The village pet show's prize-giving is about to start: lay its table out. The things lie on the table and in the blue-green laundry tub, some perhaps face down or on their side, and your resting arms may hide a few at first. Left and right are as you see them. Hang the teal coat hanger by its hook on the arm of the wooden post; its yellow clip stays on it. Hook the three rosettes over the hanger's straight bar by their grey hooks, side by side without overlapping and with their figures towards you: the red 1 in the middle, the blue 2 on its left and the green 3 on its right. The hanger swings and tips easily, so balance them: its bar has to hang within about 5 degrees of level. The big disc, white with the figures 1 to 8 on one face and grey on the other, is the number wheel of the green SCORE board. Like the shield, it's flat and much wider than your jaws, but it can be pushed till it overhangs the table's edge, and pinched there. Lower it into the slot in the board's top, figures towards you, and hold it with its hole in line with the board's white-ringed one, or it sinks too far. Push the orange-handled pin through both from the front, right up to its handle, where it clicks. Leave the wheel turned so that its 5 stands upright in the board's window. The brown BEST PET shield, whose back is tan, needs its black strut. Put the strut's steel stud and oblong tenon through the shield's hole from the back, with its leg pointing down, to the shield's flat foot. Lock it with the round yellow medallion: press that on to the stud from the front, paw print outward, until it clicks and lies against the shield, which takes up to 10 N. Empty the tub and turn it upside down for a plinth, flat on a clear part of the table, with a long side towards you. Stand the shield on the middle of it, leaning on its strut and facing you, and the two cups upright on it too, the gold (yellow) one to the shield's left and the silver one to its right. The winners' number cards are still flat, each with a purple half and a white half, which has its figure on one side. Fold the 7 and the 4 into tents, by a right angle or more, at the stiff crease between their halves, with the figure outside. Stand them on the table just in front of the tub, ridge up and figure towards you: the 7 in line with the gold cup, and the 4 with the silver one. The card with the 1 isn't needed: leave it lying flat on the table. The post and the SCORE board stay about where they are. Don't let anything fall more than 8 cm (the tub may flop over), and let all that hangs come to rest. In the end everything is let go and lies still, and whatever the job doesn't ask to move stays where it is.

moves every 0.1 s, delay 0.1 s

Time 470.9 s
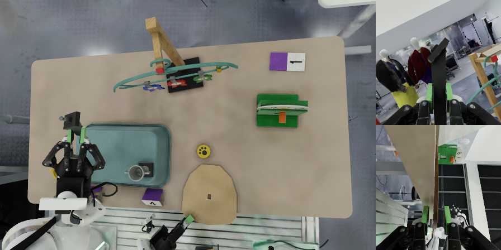C578 R463717184569500573500400500022e481623150 L411625259519477595591541492021e317590127

R500500500500500500483
R500500500500500500493
R500500500500500500493
R500500500500500500493
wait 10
R500490500
R500480500
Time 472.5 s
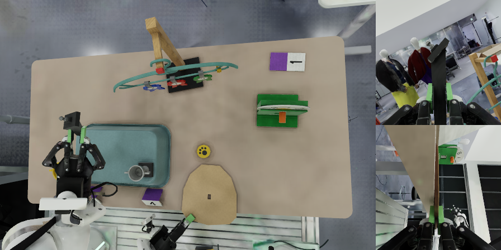C578 R463717184569500573500400500007e481623150 L411625259519477595591541492021e317590127

R500472499
R501473498
R506472499494502504493
R511469501489505509493
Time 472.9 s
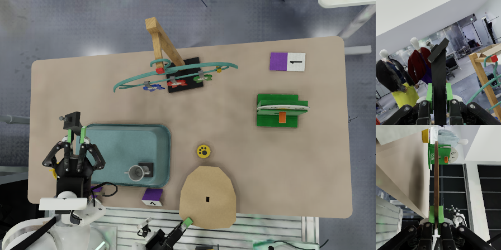C578 R463707184569501573501400501007e486615149 L411625259519477595591541492020e317590127

R510475502491504508493
R511476501491503507493
R510481498489504507493
R508479500491504507493
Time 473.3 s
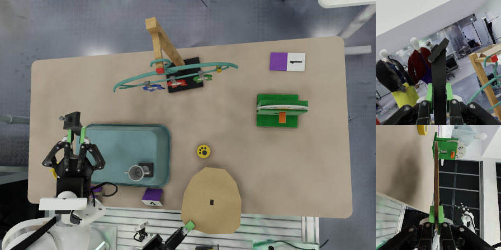C578 R466698184571516568510401513007e498604148 L411625259519477595591541492020e317590127

R509471502491504508493
R511479498489503508493
R509481501491503507493
R510473502491503508493
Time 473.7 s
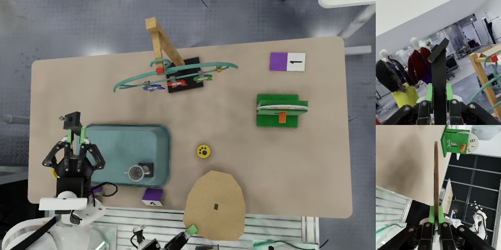C578 R470686185572537558525407528007e515593143 L411625259519477595591541492020e317590127

R510479498489504508493
R508480502491504507493
R510474502491503508493
R510479498489503509493
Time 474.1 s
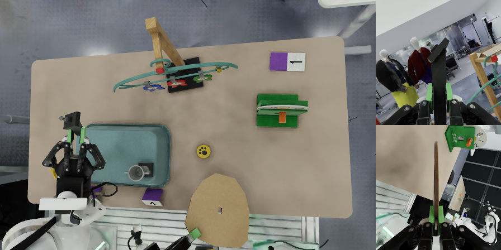C578 R474676185570552549537415539007e530588135 L411625259519477595591541492020e317590127

R509480502492503508493
R510474502492503507493
R509479498488504508493 Le504499496
R508479502490504507493 Le504499496
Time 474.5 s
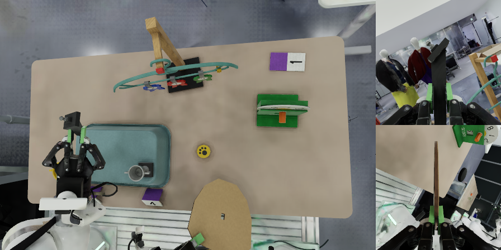C578 R477668185565566537548426547007e540586130 L411625259519477595591541492021e317590127

R510473503491503508493
R509478498490503508493
R508480502491503508493
R510474504491503508493
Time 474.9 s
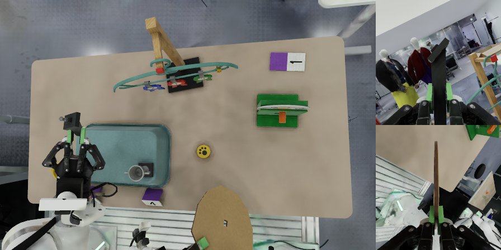C578 R481658186558578523559440554007e548586126 L411625259519477595591540492021e318590126

R509477499489503508493
R508478503491503508493
R510474503491503508493
R509477499489503509493
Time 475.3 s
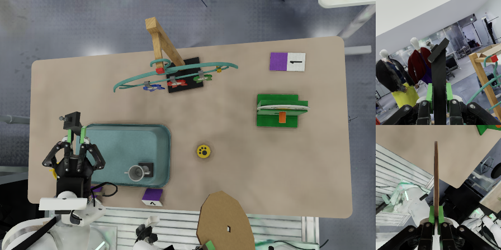C578 R485649187549587510567455558007e553587123 L411625259519477595591540492021e318590126

R508479503491503507493
R511474504491503508493
R508476499489503509493
R508478503491503508493
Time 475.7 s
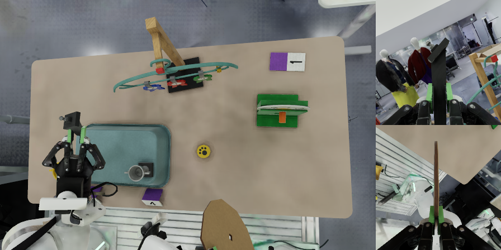C578 R489640188539592496574471561007e555587123 L411625259518477595591541492021e318590127

R509480505493502506493 L511505491
R503486500494501505493 L522510482
R508479504491503508493 L528513476
R508481504493502506493 L517509485
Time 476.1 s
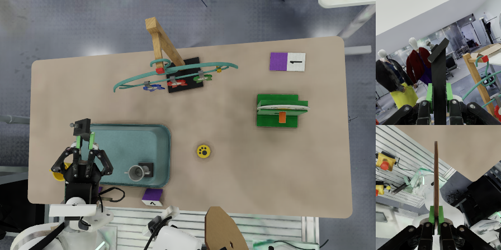C578 R492632190528595484579486560007e556587124 L417627254519477595591541491021e320589127

R505485502494502505493 L515508486
R504484502493502506493 L520509482
R510477505491503509493 L527512476
R508482504493502506493 L518509484
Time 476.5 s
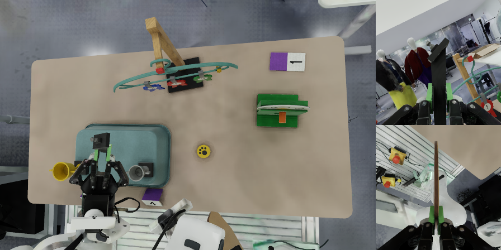C578 R494626191520595476581497558007e556587126 L424630248519477595591541491021e324588129

R504486503494502505493 L515507486
R505484504493502506493 L520508483
R510477507491503509493 L528512476
R508483505494502506493 L518509485
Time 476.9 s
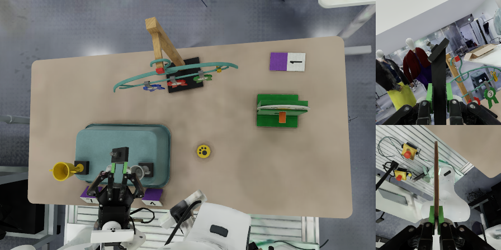C578 R499618193508593464583513554007e555587129 L435635240519477595591541491021e330586132

R504486504494501505493 L516507487
R505484505493501506493 L519507483
R511477508491503509493 L528512476
R508483506494502506493 L518509485
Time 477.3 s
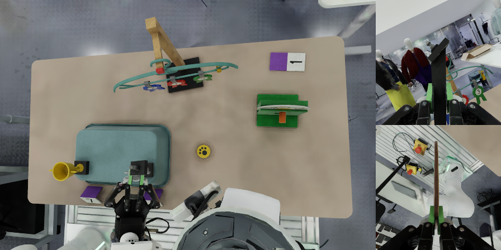C578 R502612195498589455583526550007e554586133 L444639233519477595591541491021e338585135

R505486505494502505493 L516507487
R506484507493502506493 L519507483
R511479511491503509493 L527511475
R508484508494502506493 L518509485
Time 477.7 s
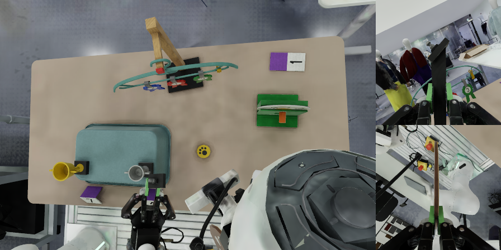C578 R504606197490585449582536545007e552586137 L451643227519477595591541491021e345585137

R505486507494501506493 L516507487
R506485510493502507493 L519506483
R511481514491503509493 L527511476
R507487511494502506493 L519508485
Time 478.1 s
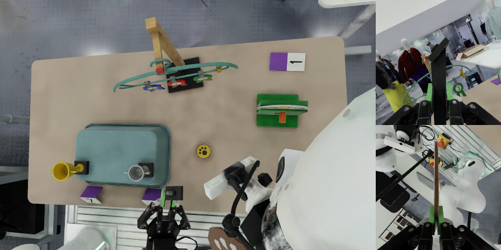C578 R509599202478577440578551536007e550587145 L461648218519477595591541491021e356586138

R503490511494501505493 L517507488
R504491515493502507493 L519506483
R509489521491503509493 L526510475
R506493515494502506493 L518508484
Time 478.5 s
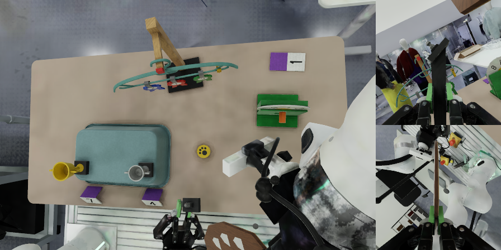C578 R510596206470570435575560530007e547588153 L468651213519478596591541491021e364588139

R498499512495502505493 L517507488
R493505514494502507493 L520507484
R493510520492504509493 L527510476
R495509515494502506493 L518507483
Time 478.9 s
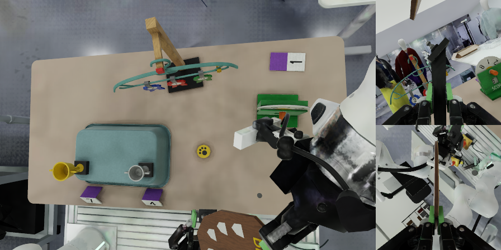C578 R511596214460559430568570520007e546591162 L479656204519478596591541491021e374591140

R488511510493502508493 L506487496
R481516510491504511493 L498467502
R485517510491504509493 L498471501
R484518507492504509493 L498490500
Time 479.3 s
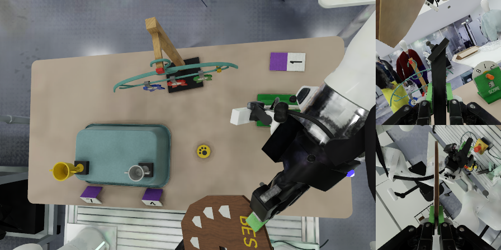C578 R506602219450545425560580508007e545592165 L482650202518477596591540492021e376592139

R480514505492504511493 L499505500
R482514504492504509493
R483518503491503509493 L500496500
R482512502494503508493 L499498500
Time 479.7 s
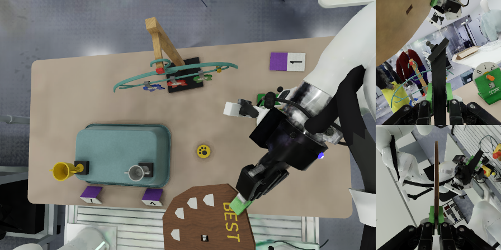C578 R500609221442530424550587496007e545592165 L482650202518477596591541492021e375591139

R481514502492504509493
R493515500496502505493
R502511498
R507509498
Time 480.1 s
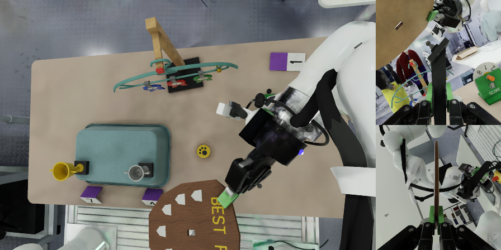C578 R495615222437518424541590487007e544592164 L482650202519477595591541492020e374591139

R503506498
R502506499
R502505499
R503507498
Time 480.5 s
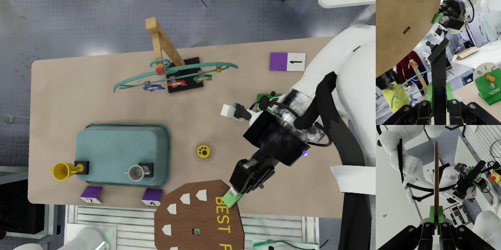C578 R496618222437518424541590488007e545592164 L482650202519477595591541492020e374591139

R503507498
R503507498
R503505499
R502503499
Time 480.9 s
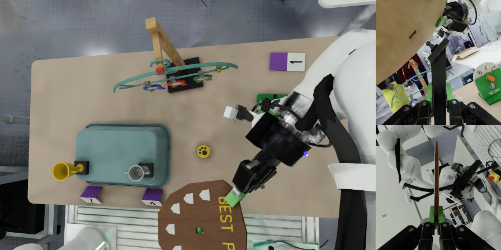C578 R497621221437518424541590488007e545592164 L482650202519477595591541492020e374591139

hold
hold
hold
R504505498499502501493
R508509496498503501493
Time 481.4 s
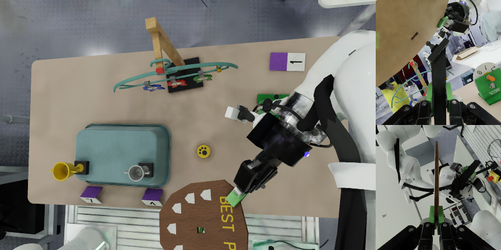C578 R498621221437518425541590488007e545592164 L482650202519477595591541492020e374591139

R509511496497503501493
R506508497
R503507499
R503507499
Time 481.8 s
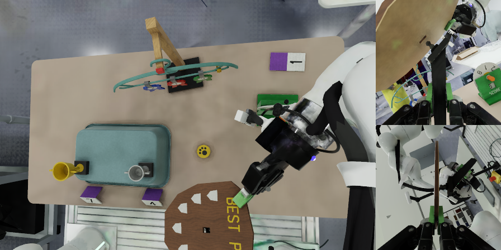C578 R501625220435516426540590484007e546591162 L482650202519477595591541492020e374591139

R502504499
R502504500
R503505500
R503507499
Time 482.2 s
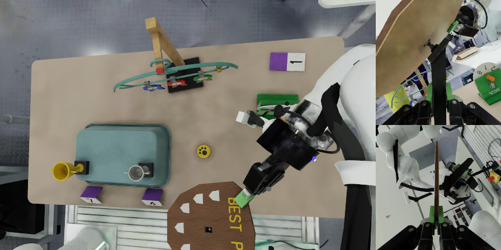C578 R502627219435516426540590484007e546591162 L482650202519477595591541492020e374591139

R502505500
R501502500
hold
hold
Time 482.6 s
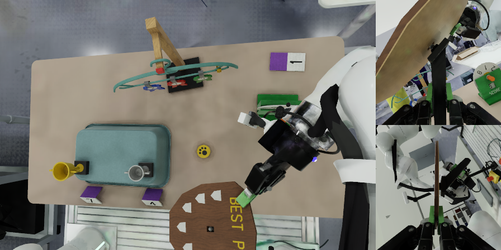C578 R502628219435516426540590484007e547591162 L482650202519477595591541492020e374591139

hold
R501501500500501501493
R502502500
R501503500
R500502499
R500502499
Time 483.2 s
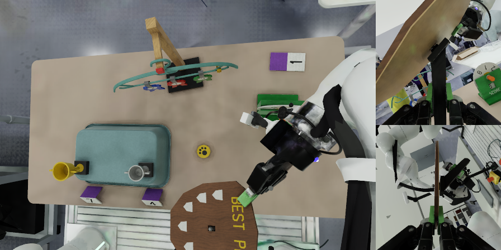C578 R503629219434515427539591483007e547591162 L482650202519477595591541492020e374591139

R500502499
R500502500
R501502500
hold
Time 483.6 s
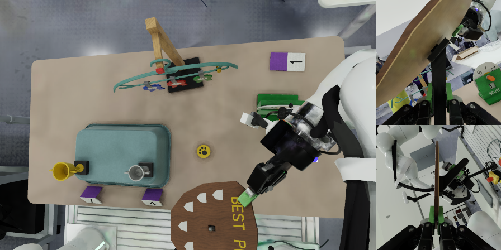C578 R503630219434515427539591484007e547591162 L482650202519477595591541492020e374591139

hold
hold
hold
R500501500500500500540
R500502499500500500540
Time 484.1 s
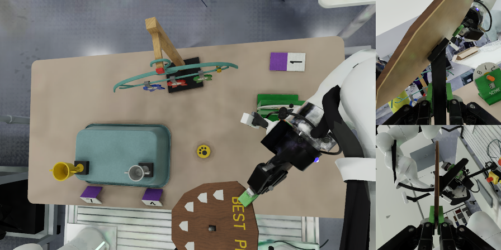C578 R503630219434515427539591484008e547591162 L482650202519477595591541492020e374591139

R500502499500500500540
R500502500500500500540
R508499509500500500540
R517497518500500500531
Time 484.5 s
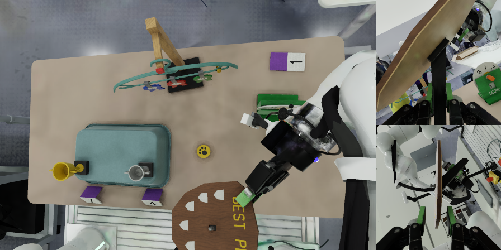C578 R504630219434515427539591484042e547592164 L482650202519477595591541492020e374591139

R523495525500500500521
R522495524500499500512
R504483515501499495500
R490472509503498491500
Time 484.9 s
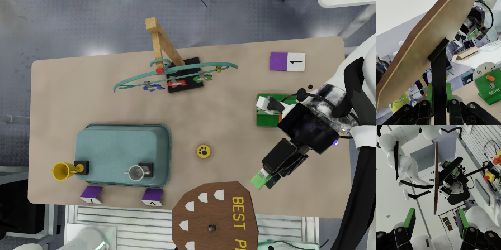C578 R511629228434516427540590484068e546595171 L482650202519477595591541492020e374591139

R482465505504498489500
R476479508504499488500
R471494513503500489500
R466500513503499489500
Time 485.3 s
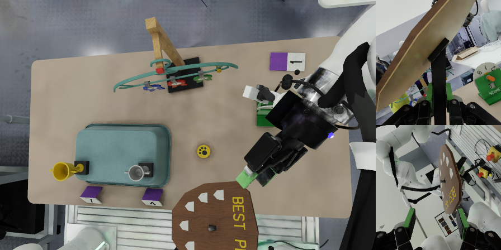C578 R506618230438529427552585489068e545595171 L482650202519477595591541492020e374591139

R470508511504499488500
R475517511504500488500
R476524510504500489500
R477527508504499489500 L500501500
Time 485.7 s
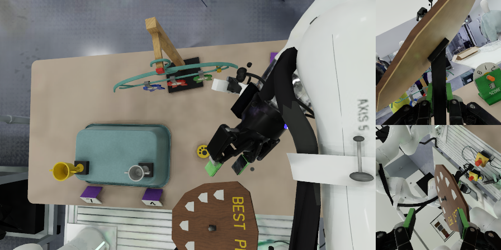C578 R493622234445543428566575494068e540596173 L482650202519477595591541492020e374591139

R481530508505500489500 L500503500
R484531506505501489500 L500505500
R486533505504501489500 L500505500
R487534504505501489500 L500504500
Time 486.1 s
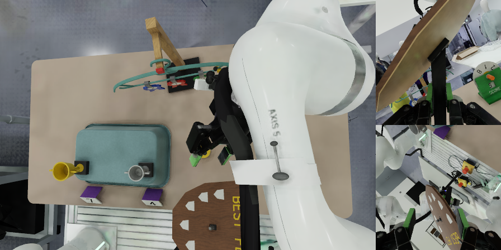C578 R483635238454557432578562499068e535597174 L482651202519477595591541492020e375592139

R488534504505501489500 L500504500
R489534503505501489500 L500505500
R491534502505501489500 L500505500
R491535503506501490500 L500504499
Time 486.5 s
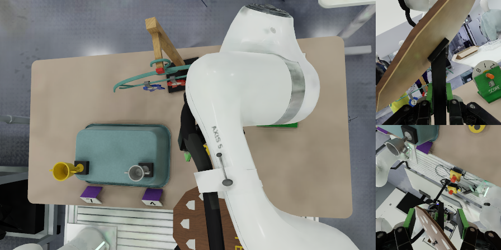C578 R479650240463568437587549502068e532597172 L482653202519477596591541492020e376592139

R493535502506502490500 L500504499
R494536502506502489500 L500504500
R495536501506502489500 L500505500
R494536501506502490500 L500503500
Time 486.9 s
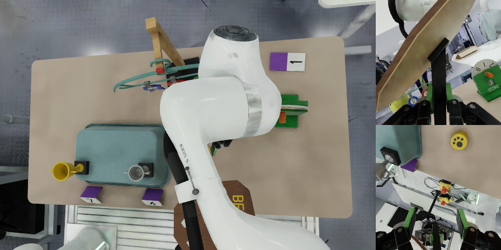C578 R476664241473578444594535504068e529596169 L482654202519477595591541492020e377592139

R495536501506502490500
R497535501506502490500
R497536501507502490500
R497536502507503491500
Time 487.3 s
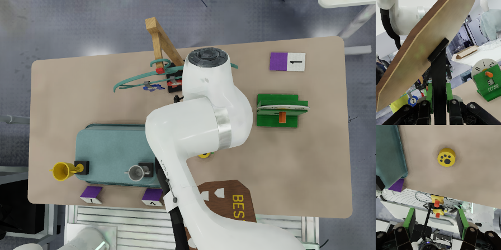C578 R474679242484586452598520504068e527596167 L482655202519477595591541492020e377593139

R498533501506503491500
R499520500504502494500
R499516500503501496500
R500516501503501496500
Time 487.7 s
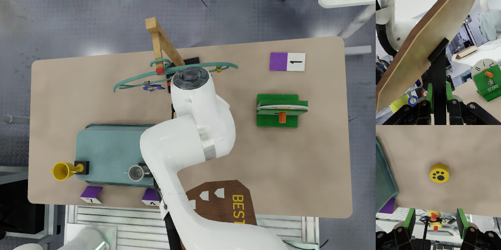C578 R473691242492591459600510502068e525596166 L482655202519477595591541492020e377593139

R500519500504501495500
R498515500503501496500
R499510500502501497500
R501508501502501498500
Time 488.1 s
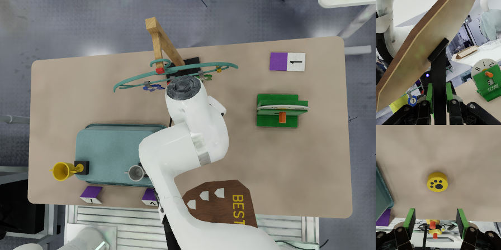C578 R473697242497593463600504501068e524596166 L482655202519477595591541492020e378593139

R500508501
R499508500502501498500
R500507500502501497500
R499508500
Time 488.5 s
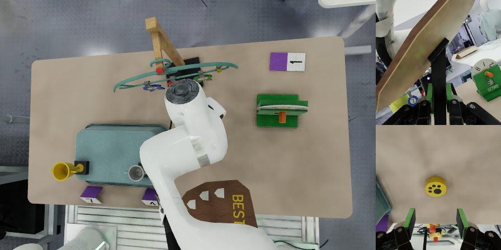C578 R473700242499594465600501500068e523596166 L482655202519477595591541492020e378593139

R499505500
R500502501
hold
hold
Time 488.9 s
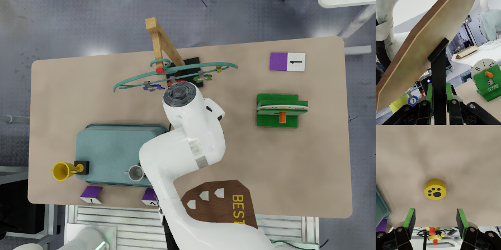C578 R473701242500594466600500500068e523596166 L482655201519477595591541492020e378593139

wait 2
R500512498
R500521497
R499526497
R499516499
R499509499
